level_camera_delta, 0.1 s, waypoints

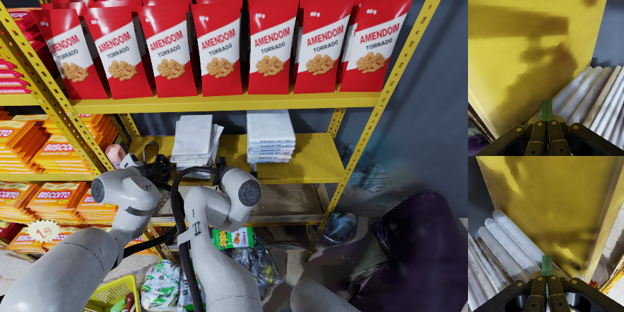R -91 728 571, -34 61 72, 0 76 -65, 0. L -271 728 591, 35 61 71, 1 -76 65, 0. Camera 752, -3 75 66, 100 3 0

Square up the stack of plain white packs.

R489507501499496503500 L512507500499503497499
